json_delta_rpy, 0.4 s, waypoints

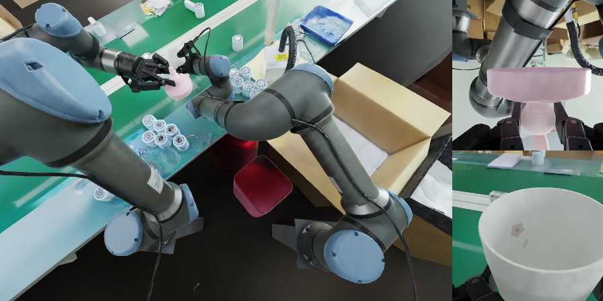R 730 322 99, 44 79 -43, 88 -48 0, 82. L 470 217 304, -17 -97 -16, 99 -17 0, 34. Camera 67 -17 751, 34 10 -93, 8 -99 -7

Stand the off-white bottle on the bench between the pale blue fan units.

{"right": {"position": {"x": -117.7, "y": -90.0, "z": -22.6}, "rotation": {"roll": -0.1, "pitch": 0.0, "yaw": -3.2}, "grip": 0.48}, "left": {"position": {"x": 0.0, "y": 0.1, "z": 0.2}, "rotation": {"roll": 0.0, "pitch": 0.1, "yaw": 0.0}, "grip": 0.00}}
